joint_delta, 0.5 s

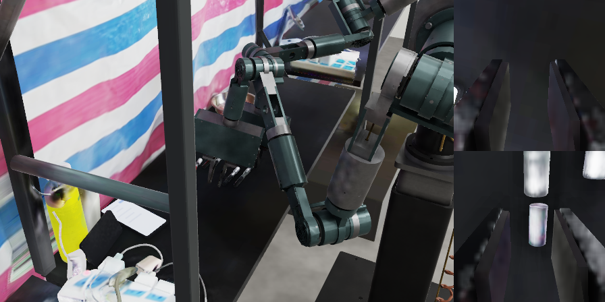R joints -38 108 27 -51 33 89 -32, 435 45 28, 10 -1 -99, 99 1 10, 18. L joints -102 -95 131 -117 7 122 38, 429 261 107, 20 5 -98, -94 -26 -21, 17. Camera -53 1131 816, 39 -75 -54, -88 -47 1

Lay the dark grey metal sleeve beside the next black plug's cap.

R504494502482507509511501 L500500500500500500500501
